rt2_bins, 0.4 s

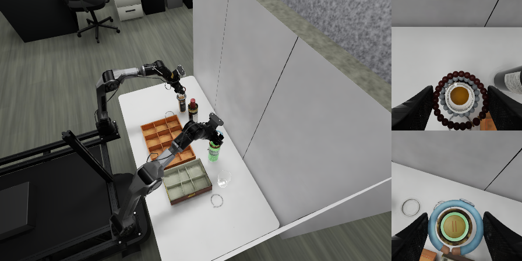R 537 -104 278, 61 22 -76, 35 -94 0, 61. L 489 315 211, 47 1 -88, 3 -100 1, 61. Camera 246 -579 1133, 20 52 -83, 93 -36 0

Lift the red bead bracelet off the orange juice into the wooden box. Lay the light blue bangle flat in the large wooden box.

0 99 130 125 123 134 138 112 99 117 128 126 135 150 112
